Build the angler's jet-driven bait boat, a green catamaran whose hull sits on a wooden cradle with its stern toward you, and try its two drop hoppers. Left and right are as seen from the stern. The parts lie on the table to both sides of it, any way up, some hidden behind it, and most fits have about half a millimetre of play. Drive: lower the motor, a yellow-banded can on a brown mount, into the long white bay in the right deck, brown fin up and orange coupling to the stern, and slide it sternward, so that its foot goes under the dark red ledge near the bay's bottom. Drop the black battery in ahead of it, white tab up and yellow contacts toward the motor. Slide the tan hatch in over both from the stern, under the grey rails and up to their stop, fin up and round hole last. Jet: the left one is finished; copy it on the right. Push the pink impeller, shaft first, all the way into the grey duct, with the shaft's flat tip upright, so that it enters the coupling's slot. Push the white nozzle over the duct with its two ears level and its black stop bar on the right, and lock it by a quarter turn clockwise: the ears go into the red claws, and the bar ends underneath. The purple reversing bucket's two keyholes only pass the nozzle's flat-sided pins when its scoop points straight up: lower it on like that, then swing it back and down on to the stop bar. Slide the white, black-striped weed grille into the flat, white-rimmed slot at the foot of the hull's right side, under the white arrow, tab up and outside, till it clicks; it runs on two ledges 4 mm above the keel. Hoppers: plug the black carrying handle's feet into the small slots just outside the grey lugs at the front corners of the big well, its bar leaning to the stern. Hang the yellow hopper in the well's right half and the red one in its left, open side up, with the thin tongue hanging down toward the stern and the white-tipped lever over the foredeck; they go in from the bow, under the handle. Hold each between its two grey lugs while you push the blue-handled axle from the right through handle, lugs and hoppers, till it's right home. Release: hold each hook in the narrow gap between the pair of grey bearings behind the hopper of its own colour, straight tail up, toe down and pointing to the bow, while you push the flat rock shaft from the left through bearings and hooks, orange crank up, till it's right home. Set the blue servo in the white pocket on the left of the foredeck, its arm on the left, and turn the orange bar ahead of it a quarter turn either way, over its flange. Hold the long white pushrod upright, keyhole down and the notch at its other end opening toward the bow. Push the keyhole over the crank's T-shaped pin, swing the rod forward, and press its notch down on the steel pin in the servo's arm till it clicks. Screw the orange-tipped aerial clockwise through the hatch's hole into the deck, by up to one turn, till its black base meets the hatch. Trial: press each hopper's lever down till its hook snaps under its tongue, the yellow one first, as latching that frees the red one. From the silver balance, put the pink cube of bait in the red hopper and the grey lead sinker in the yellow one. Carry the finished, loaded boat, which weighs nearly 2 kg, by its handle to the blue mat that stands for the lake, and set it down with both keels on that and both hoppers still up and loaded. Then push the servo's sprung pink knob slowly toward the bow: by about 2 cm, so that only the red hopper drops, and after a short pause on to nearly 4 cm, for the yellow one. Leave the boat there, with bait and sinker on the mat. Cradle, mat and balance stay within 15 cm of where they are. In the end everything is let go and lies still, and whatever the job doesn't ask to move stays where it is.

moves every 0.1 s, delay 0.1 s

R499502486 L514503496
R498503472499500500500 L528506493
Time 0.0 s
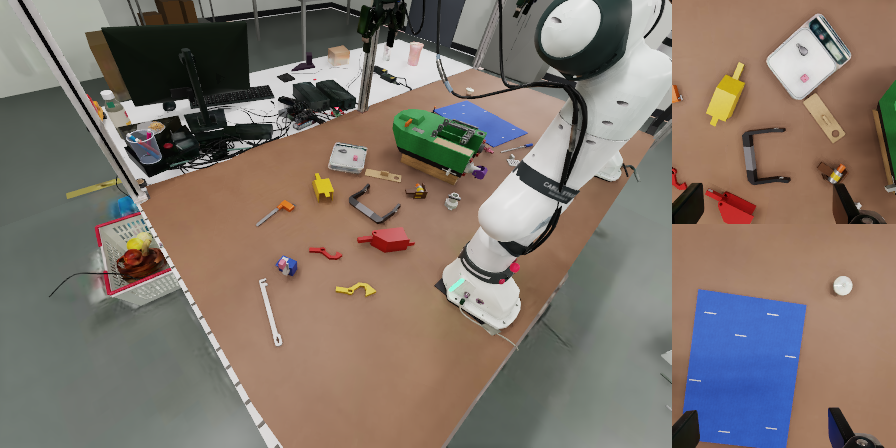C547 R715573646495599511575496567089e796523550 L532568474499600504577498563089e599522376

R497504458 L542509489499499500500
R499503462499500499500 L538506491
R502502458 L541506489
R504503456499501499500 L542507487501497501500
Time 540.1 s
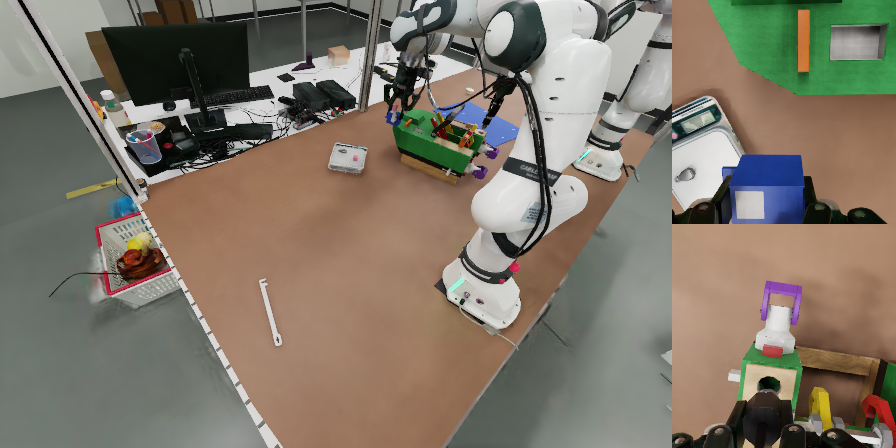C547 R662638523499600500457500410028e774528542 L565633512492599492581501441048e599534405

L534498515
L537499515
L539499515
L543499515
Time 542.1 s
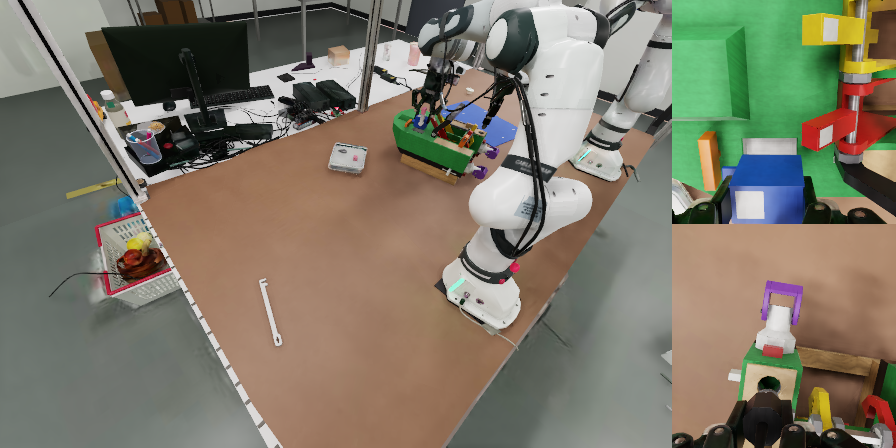C547 R662638523499600500457500410028e774528542 L594640520492599489581499441048e605538412

L502498506
L502498506
L502498506
L502498505
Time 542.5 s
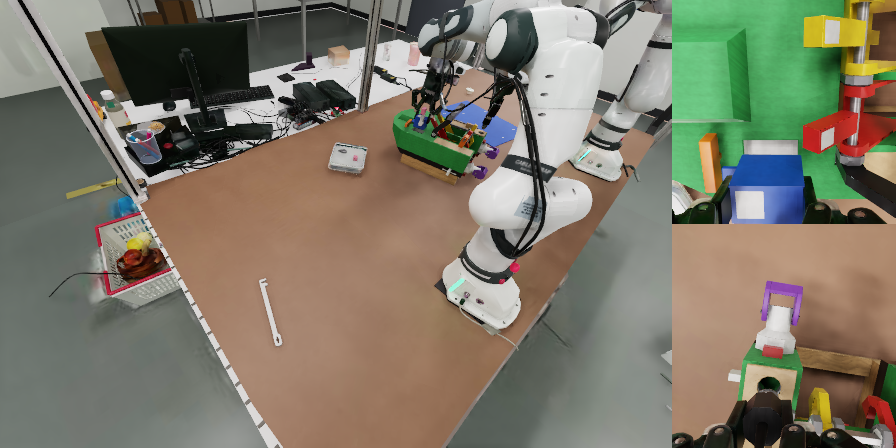C547 R662638523499600500457499410028e774529542 L594640520492599489581500441048e605538412

L502499503
L501499501
hold
hold
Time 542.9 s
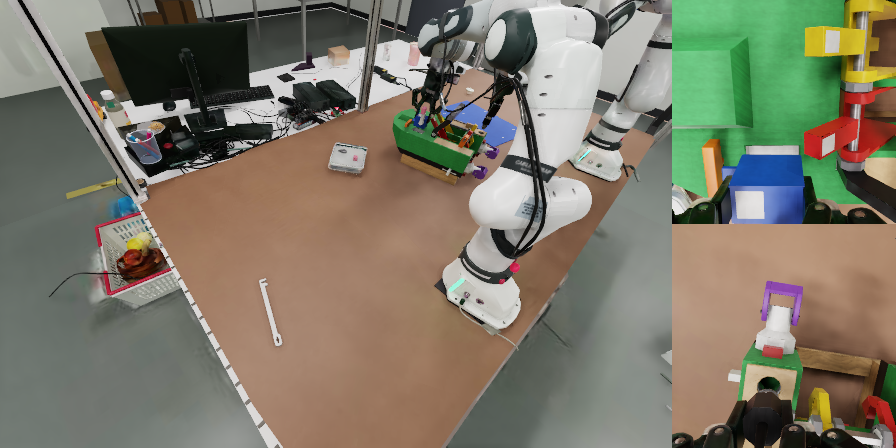C547 R662638523499600500457499410028e774529542 L595639521493599491581500441048e605538412

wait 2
R500503500 L500503500
R501505500500501499490 L500506500499499501490
R501507500 L500507500
R500508500 L500509500
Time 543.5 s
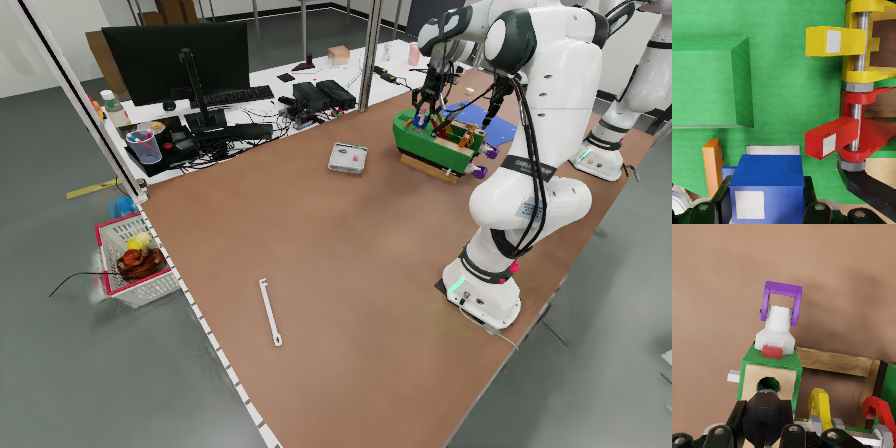C547 R662638523500600499457499410028e774529542 L595640521493599491581500441048e605538412

R500509500 L501510500
R499508500 L501509501
R499506501 L501507501
R499504502 L501505500
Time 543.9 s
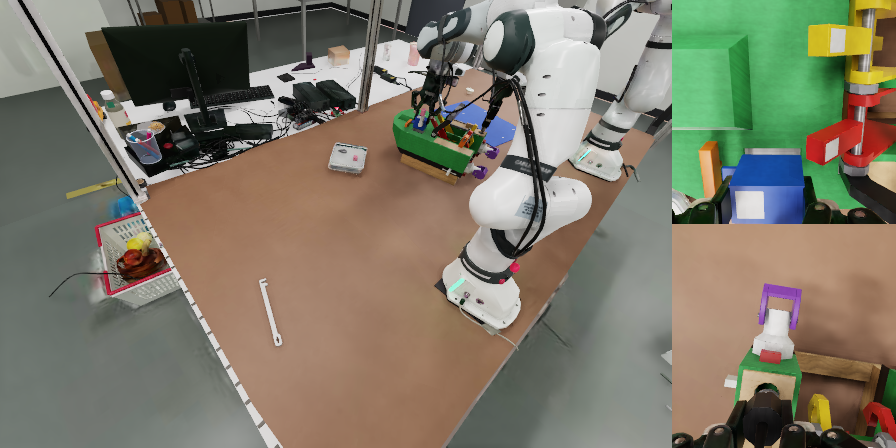C547 R662640522501600498457499410028e773529543 L595642521493599490581500441048e605539413

R499502502 L501503500
R500501502 L501503500
R500501502 L501503500
R500501502 L501502500
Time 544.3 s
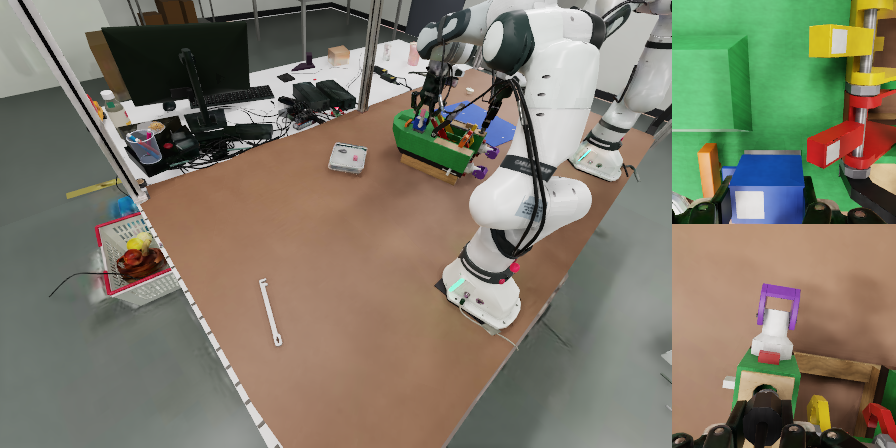C547 R662641522501600498457498410028e773530543 L595642521493599490581500442048e605539413

R500501502
R501501501
hold
hold
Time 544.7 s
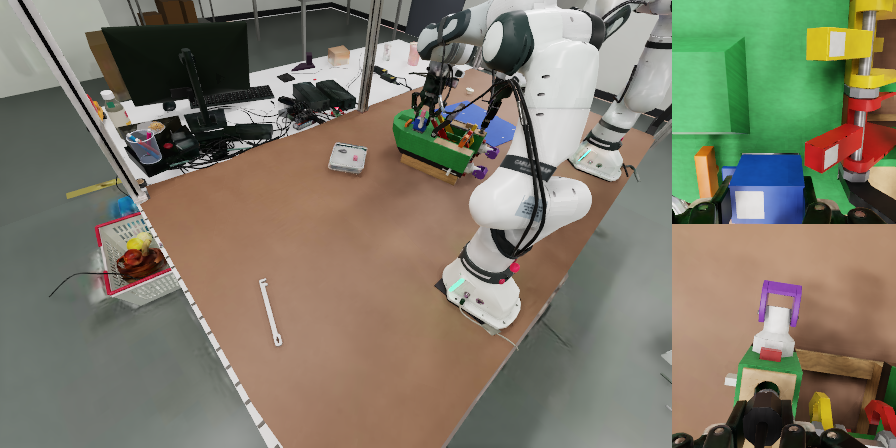C547 R662641522500600499457499410028e772530543 L595643521493599490581500441048e605539413

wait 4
L499497500
L499493500
L499497500
L500500500
L500504500
L500507500
L500510499
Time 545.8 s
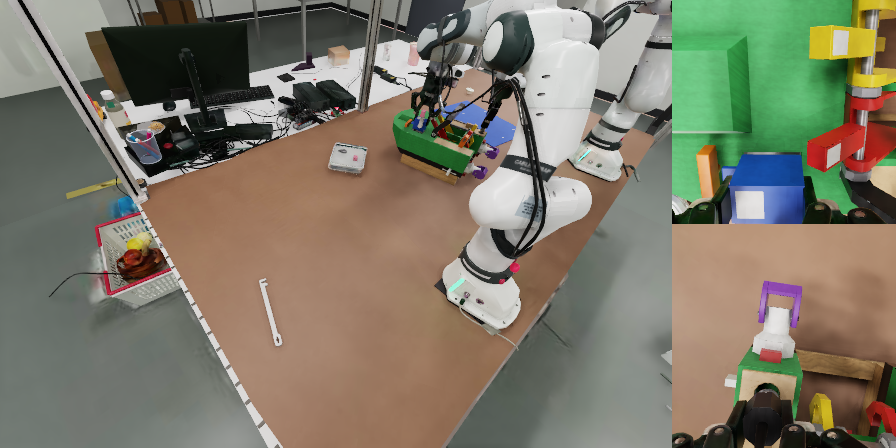C547 R662641522500600499456500410028e772530543 L595643521492599490581500442048e605539413

L500512499
L500512499
L500513500
L501515500
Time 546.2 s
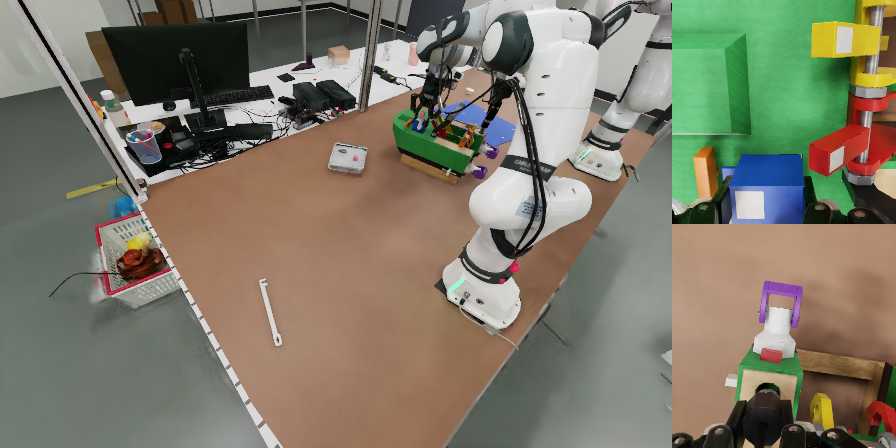C547 R662641522500600500456500410028e773529543 L594645521492599490581500442049e605540414

L502514501
L502510501
L502505501
L501501501
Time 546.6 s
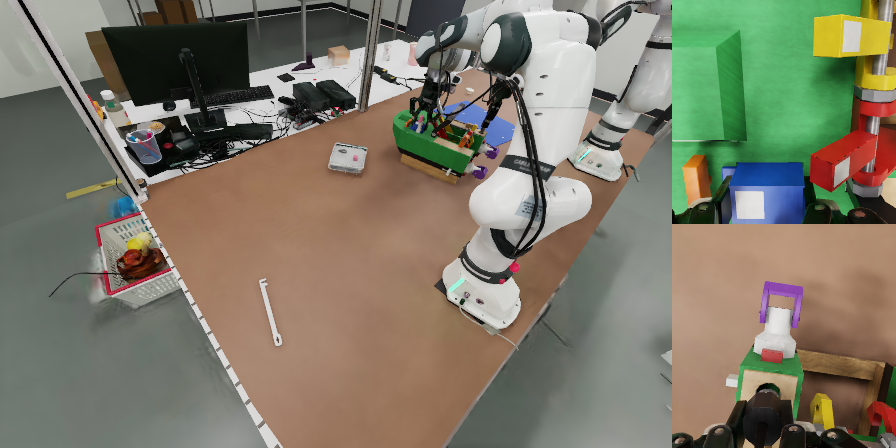C547 R662641522500600500456500410028e773529542 L594648521492599490581500442049e604540415

L501501501
L501501501
L501501501
L501501501
L501501501
L501501501
L501501501
L501501501
L501501501
L501501501
R500504500 L501501501500500500514
R500508500 L501501501500500500513
R499512500 L502489502500500500513
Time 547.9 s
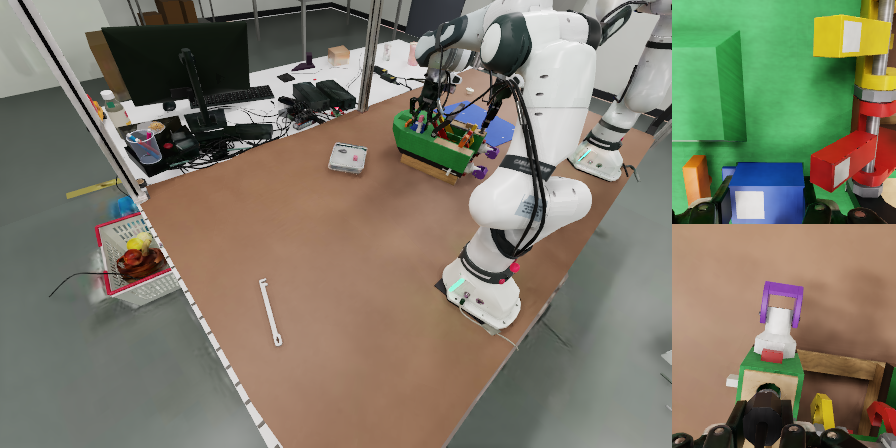C547 R662641523500600500456500410028e773529542 L594648521492599490581500441051e605540415

R499514500 L501476500500500500508
R498515499 L497464501500500499500
R497516498 L494456501500500498500
R497513498 L485462505501500496500
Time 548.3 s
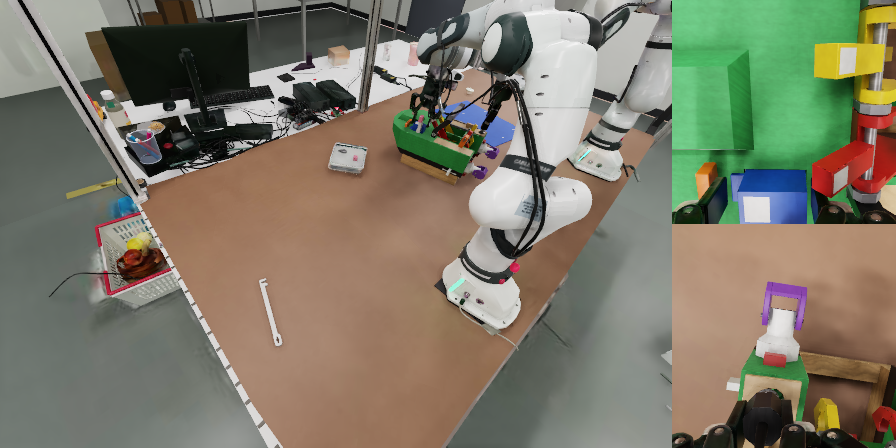C547 R663644523500600500457500410028e773530543 L595644524492599493581503441062e605540414

R498512498 L479471508502500494500
R498512498 L479482507501501494500
R498512498 L479492507501502494500
R498512498 L483497508501503494500
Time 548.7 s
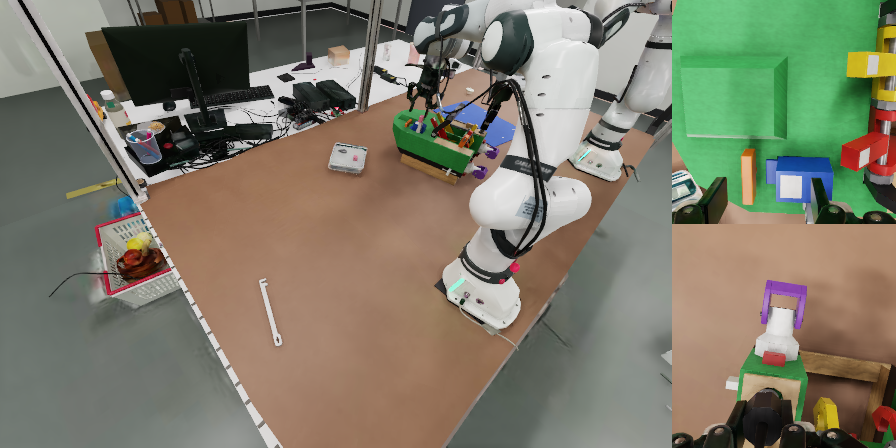C547 R662644523499600500457500410028e772530543 L590637528494600498582504443062e603539413

R498512498 L487501510501503494500
R498512498 L489502510501503494500
R498512498 L493501507500503495500
R498512498 L495502504500503496463
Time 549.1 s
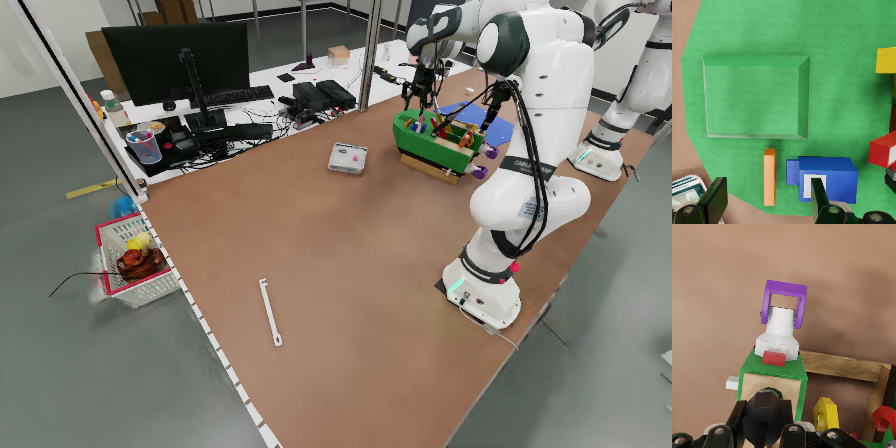C547 R662644523499600501457500410028e772530543 L587637530497600500582503443062e602540414

R498512498 L497503502499502497463
R498512498 L499502501499502497465
R498512498 L499504500499502497476
R498512498 L499505499499502497485
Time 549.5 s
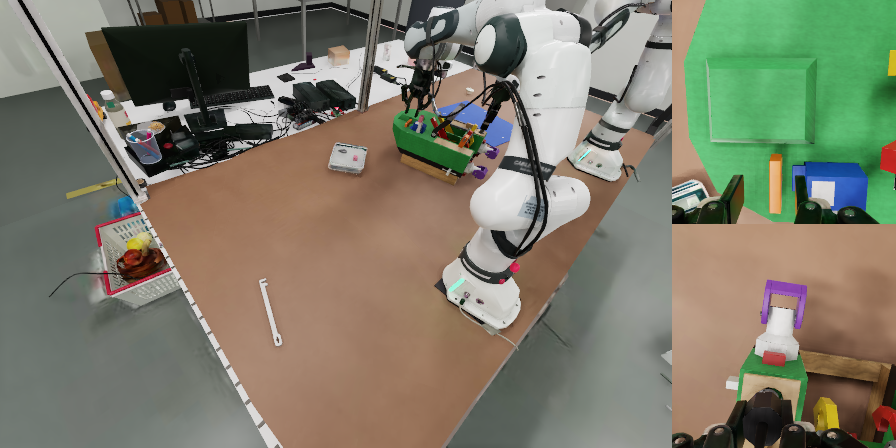C547 R662644523499600501457500410028e772530543 L586639531498600501582503443034e601541415

R498512498 L499504499499502497500
R498512498 L499502498499502497500
R498512498 L499500497499502497500
R498512498 L499498496498502497500
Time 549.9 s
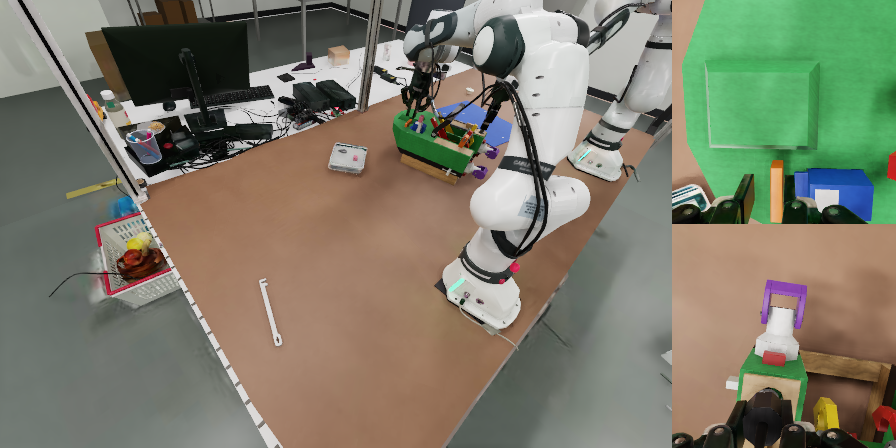C547 R662644523499600501457500410028e772530543 L586641532498600502582503443025e601542416

R498512498 L499497496498502497500
R498512498 L498497496498502497500
R498512498 L498497496498502498500
R498512498 L498497496
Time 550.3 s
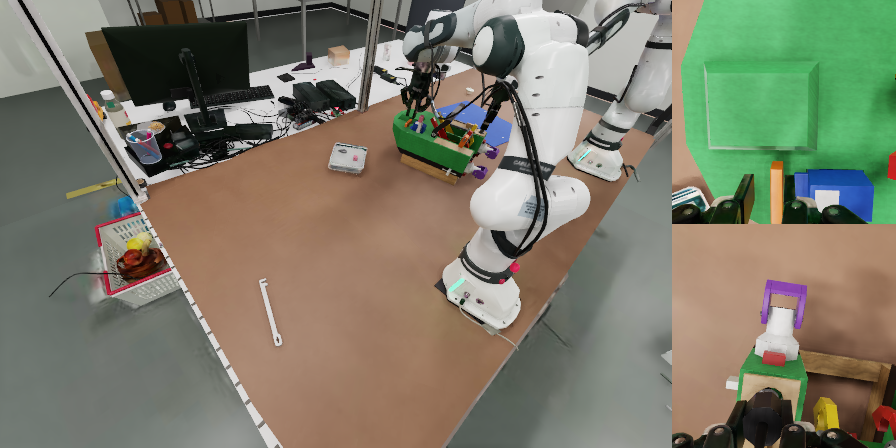C547 R662644523499600501457500410028e772530543 L586641532499600502581502442025e600542416

R498512498 L500497496
R498512498 L502497498
R498512498 L503498499
R498512498 L502499500
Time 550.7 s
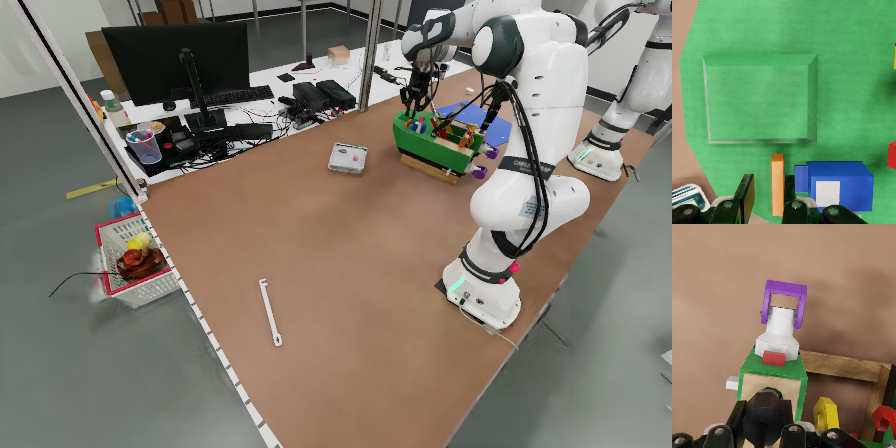C547 R662644523499600501457500410028e772530543 L585641531500600500581500441025e600542415

R498512498
R498512498
R498512498
R498512498
R498512498
R498512498
R498512498
R498508498 L500506500
R498504498 L500510500
R498500498 L500515500
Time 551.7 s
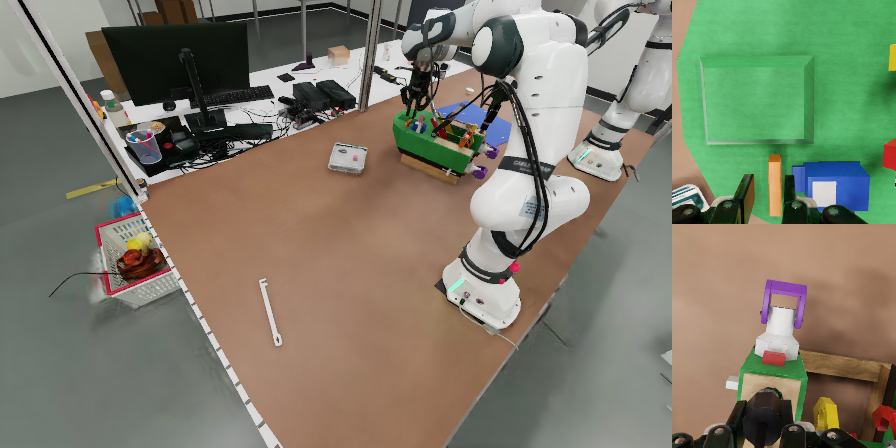C547 R662644523499600501457500410028e772530543 L585641531500600500581500441025e600542416

R498496498 L500517500
R498496498 L501516501
R498496498 L501514501
R498497498 L500510502503500501475
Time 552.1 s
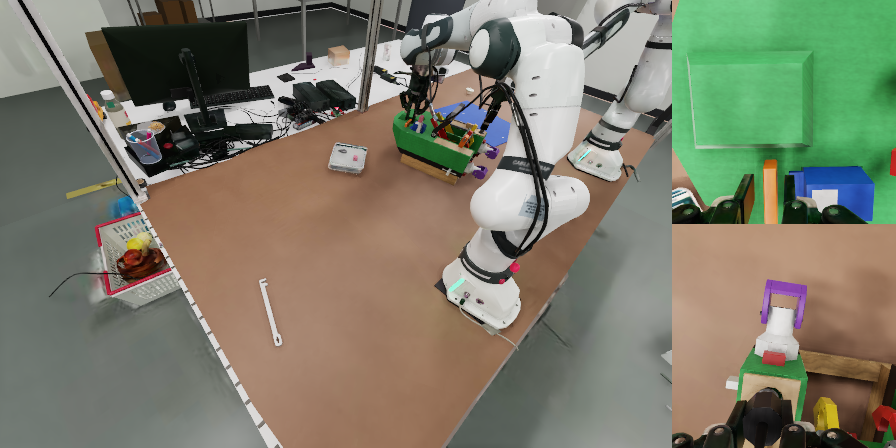C547 R662644523499600501457500410028e772530543 L586645530501600498581498441025e600543417

R498498498 L500506501503500501475
R498500497 L500503501503494501478
R498501497 L500502500502489501488
R499503497 L499502501502482501490
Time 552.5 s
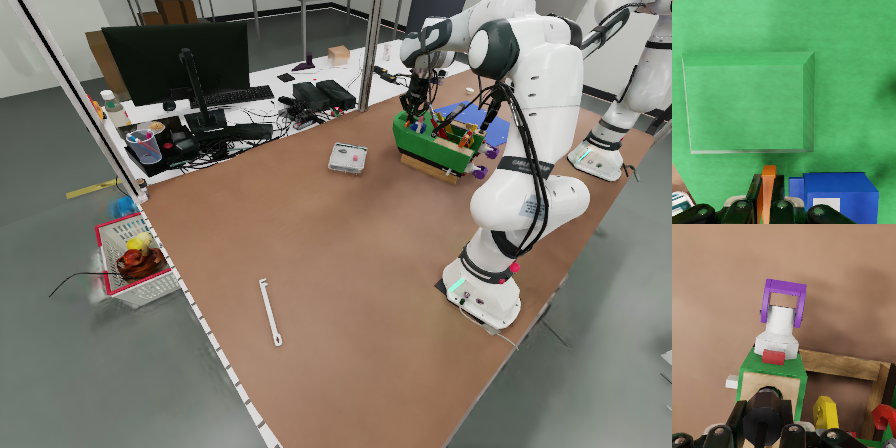C547 R662644523499600501457500410028e772530543 L586646531501600498581498442010e600544417

R498503497 L499502501502477501490
R498503498 L498502501502473501490
R498503498 L498502501502472501490
R499503498 L498502501501471501490
